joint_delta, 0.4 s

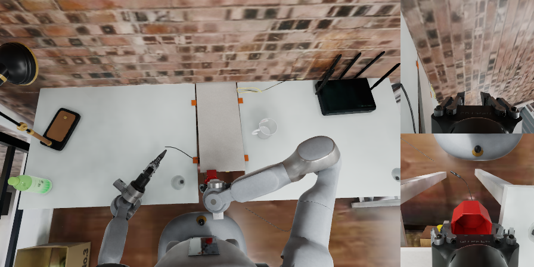R joints 11 66 -93 122 -41 -20 -70, 290 -55 5, 26 1 -96, -2 100 1, 74. L joints -88 68 150 -90 -83 25 51, 418 148 143, 73 -63 27, -35 0 94, 31. Camera 168 5 1148, 31 -1 -95, -4 -100 0

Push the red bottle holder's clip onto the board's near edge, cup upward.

R512505504477520509512459 L500500500500500500500501
